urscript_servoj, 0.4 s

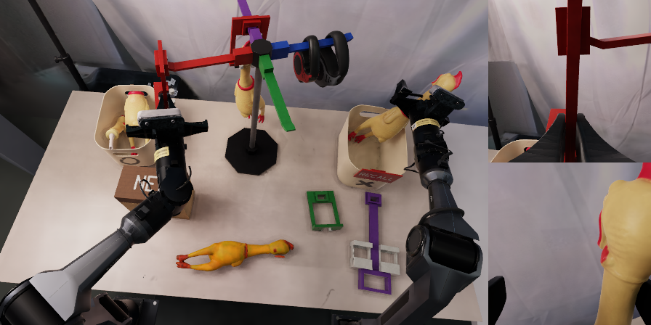R joints -16 121 -93 -28 -14 43, 617 -435 287, 98 -14 -17, -18 -94 -28, 99. L joints -36 90 -66 -77 -50 75, 435 203 393, 96 28 -1, 27 -95 -14, 8. Camera 53 10 902, 44 2 -90, 9 -100 2
servoj([-0.2755, 2.1091, -1.6145, -0.4845, -0.2420, 0.7482]) # right
rq_move(2) # right
servoj([-0.6234, 1.5667, -1.1440, -1.3471, -0.8763, 1.3113]) # left
rq_move(234) # left

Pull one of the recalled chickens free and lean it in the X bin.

servoj([-0.2782, 2.0813, -1.5687, -0.4653, -0.2519, 0.7306]) # right
rq_move(1) # right
servoj([-0.6501, 1.6004, -1.1716, -1.3673, -0.9055, 1.3087]) # left
rq_move(255) # left
